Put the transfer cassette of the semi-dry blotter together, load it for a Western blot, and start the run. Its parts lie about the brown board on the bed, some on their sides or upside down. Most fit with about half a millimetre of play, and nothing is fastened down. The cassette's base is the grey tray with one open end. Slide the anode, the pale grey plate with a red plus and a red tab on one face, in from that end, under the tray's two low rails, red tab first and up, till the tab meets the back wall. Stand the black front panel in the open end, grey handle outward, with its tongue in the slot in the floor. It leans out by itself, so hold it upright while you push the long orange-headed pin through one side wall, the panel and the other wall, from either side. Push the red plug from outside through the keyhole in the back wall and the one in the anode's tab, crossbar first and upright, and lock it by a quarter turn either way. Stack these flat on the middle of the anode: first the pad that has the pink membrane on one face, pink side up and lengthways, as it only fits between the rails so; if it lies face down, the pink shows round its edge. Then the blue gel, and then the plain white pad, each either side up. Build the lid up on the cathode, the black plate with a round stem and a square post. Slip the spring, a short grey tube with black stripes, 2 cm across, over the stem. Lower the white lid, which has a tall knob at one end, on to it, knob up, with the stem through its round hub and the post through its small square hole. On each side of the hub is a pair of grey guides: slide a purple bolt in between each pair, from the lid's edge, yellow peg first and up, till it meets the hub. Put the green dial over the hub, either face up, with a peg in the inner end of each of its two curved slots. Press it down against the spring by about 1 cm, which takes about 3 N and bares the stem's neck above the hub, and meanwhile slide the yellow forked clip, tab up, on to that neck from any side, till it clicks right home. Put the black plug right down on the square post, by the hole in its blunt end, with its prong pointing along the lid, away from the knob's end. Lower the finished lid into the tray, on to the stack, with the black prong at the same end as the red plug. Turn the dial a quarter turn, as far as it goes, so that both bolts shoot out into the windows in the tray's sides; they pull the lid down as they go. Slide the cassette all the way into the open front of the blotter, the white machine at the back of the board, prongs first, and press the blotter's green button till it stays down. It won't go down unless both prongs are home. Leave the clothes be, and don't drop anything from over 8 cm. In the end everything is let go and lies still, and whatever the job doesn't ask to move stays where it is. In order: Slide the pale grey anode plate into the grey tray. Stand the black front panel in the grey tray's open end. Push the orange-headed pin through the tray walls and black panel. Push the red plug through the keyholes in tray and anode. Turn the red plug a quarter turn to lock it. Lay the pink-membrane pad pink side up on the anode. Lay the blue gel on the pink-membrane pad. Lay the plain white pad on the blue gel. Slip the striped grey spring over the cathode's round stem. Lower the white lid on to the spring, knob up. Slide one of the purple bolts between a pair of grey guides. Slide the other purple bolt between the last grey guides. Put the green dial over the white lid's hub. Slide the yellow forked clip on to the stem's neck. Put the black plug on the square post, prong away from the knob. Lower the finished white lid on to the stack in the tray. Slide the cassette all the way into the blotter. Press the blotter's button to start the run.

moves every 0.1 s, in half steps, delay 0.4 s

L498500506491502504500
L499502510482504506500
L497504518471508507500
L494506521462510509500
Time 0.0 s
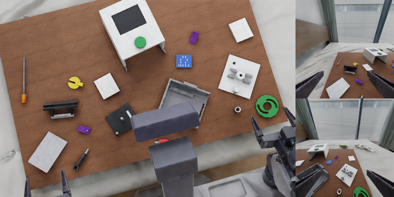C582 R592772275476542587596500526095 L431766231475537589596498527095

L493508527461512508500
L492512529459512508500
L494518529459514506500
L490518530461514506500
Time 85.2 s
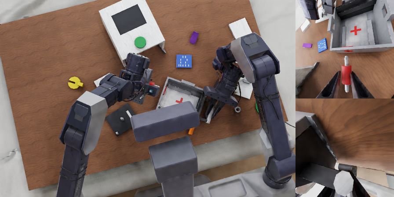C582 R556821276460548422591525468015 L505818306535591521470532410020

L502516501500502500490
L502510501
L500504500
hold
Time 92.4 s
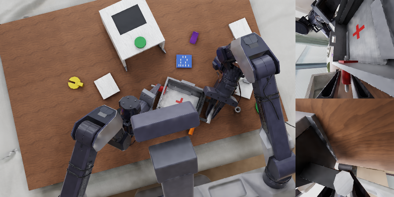C582 R556821276460548422591525468015 L513823304553545572485588456020

hold
L500502500498500501518
L500502500498500501518
L500500500499500502515
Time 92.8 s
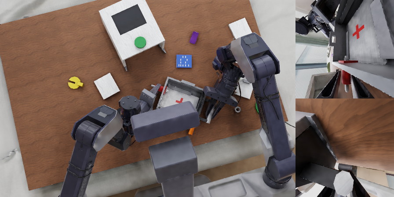C582 R556821276460548422591525468015 L513823304553545572484589456020

L499496504
L492480492
L487466478502500499500
L487466480494500500500
L490474489484498504500
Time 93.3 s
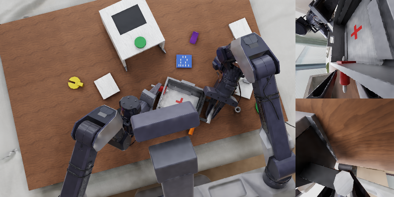C582 R556821276460548422591525468015 L513824303553546571483588455036

L493476496475498508500
L496474501470500511500
L499468510470498511500
L500466515470498511500
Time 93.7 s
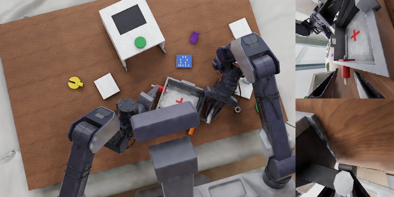C582 R556821276460548422591525468015 L510821299552551568481585451036

L500468515468500510500
L500470515468500510500
L500474515470498513500
L501482511468498512500
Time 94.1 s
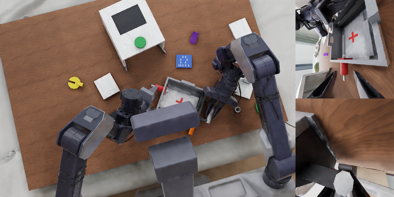C582 R556821276460548422591525468015 L510819299547570553474569432036

L504488509466500512500
L505496505465500513500
L503504505468500512500
L501510502472500511500
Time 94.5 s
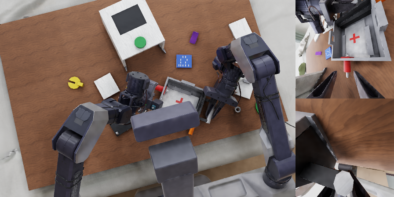C582 R556821276460548422591525468015 L509815301541583538471551419036

L500514500477500508500
L502514499481500507500
L503512497491500504500
L501510498
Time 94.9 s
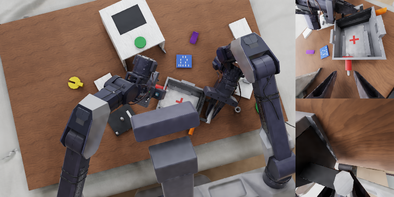C582 R556821276460548422591525468015 L510812302534592518467530410036

L499506496
hold
hold
L502516501
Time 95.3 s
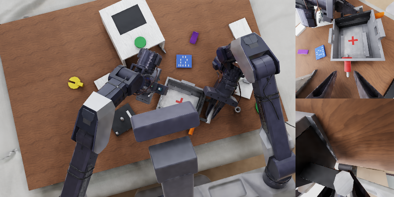C582 R556821276460548422591525468015 L510813302531595510466520408036

L505528505
L505532505
L503528505
L503520503
L503518505502500499500
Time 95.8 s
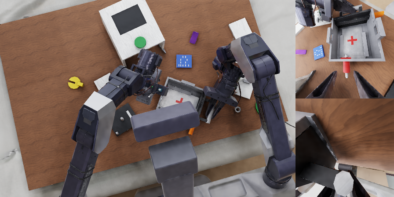C582 R556821276460548422591525468015 L511815302531595509466520408036

L503516503
L500514500
L502514501
L504516501
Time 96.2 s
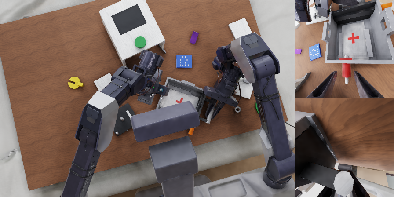C582 R556821276460548422591525468015 L512820303531594510467521408036

L502512501
L501506502
hold
hold
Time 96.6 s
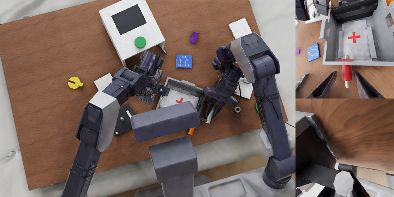C582 R556821276460548422591525468015 L512823303531595509467520408036

hold
L498500501500500500463
L498500501500500500463
L499498502500500500478
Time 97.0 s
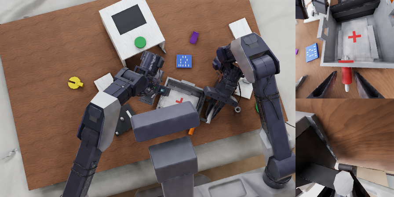C582 R556821276460548422591525468015 L513823303531595509467520408036

L500498500500500500481
L499500502502500501481
L499498502502500501481
hold
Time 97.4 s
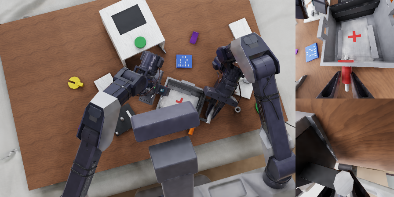C582 R556821276460548422591525468015 L512823303531595509466520408020

hold
hold
hold
L502498499509500496490
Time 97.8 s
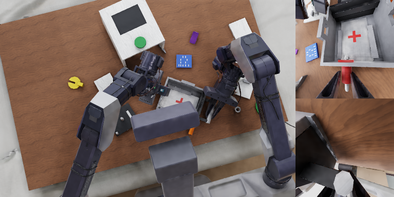C582 R556821276460548422591525468015 L512824303531594509466520408020

L505496497518500494490
L502494501527500491490
L499496502532500490490
L499494502532498488490
L499496502532498488490
L497496503532498488490
L495498503532498488490
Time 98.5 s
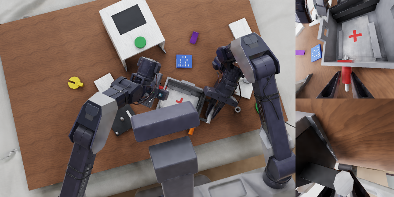C582 R556821276460548422591525468015 L513824303536591522467534412020

L496500501532498488490
L499502498532500488490
L499504498532500490490
L499504498530500489490
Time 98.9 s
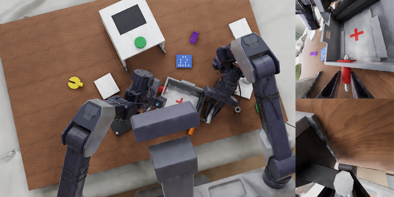C582 R556821276460548422591525468015 L513823304543578544472559424020

L499504496530500489490
L499506496530500489490
L501506498523500490490
L501506498519500493490
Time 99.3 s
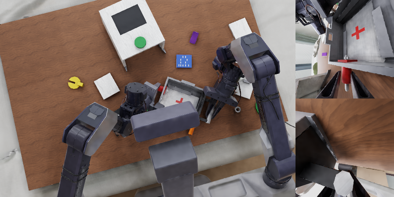C582 R556821276460548422591525468015 L513823304549564559477575438020

L501506498509502496490
L501506498
L501504498
hold
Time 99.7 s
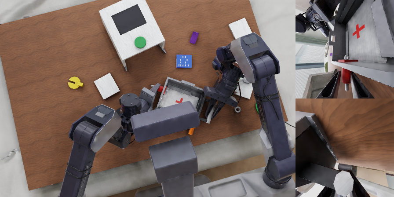C582 R556821276460548422591525468015 L512823304552548570483587453020

hold
R502500501500500500517 L501502498499500502518
R501500502500500500517 L500502500500500500518
R499500502500502500513 L500502500500500500515
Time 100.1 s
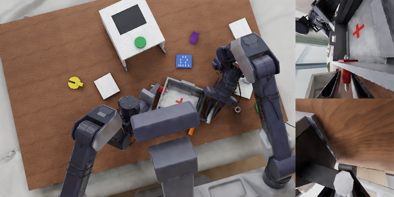C582 R556821276460548422591525468015 L513823304553545572484589456020

hold
R508488515 L493486486
R517474527 L486470474
R519466538509498498500 L481462472497504505500
R519466538515496498500 L480456482494506509500
